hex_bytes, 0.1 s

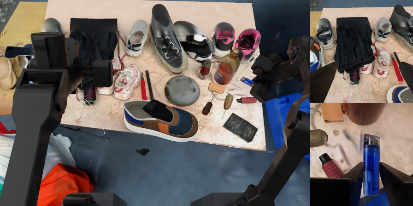R 384 751 464, -31 91 26, 54 -5 84, 19. L -186 514 366, 0 64 77, 100 2 -1, 85. Camera 803, 2 89 45, 100 -2 0

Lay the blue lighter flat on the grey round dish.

7FE807803800800800D8480080080080080080001D
